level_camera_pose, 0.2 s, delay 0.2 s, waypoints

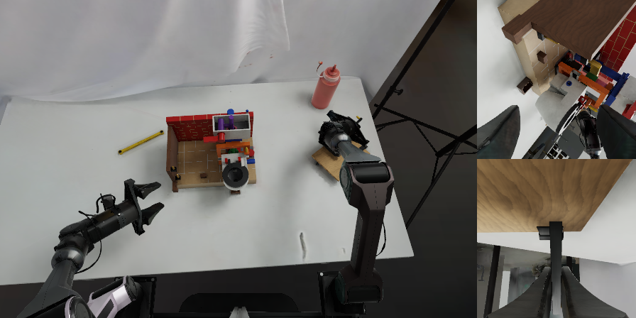R 404 890 546, 62 61 50, -64 1 77, 7. L -234 776 250, 62 48 62, 0 -79 61, 61. Camera 940, -1 91 42, 100 1 0
R601722386562561550436501577007 L442694313562548562500421561061

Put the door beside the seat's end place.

R601715387561560551436500577000 L442694313563548561501421561062
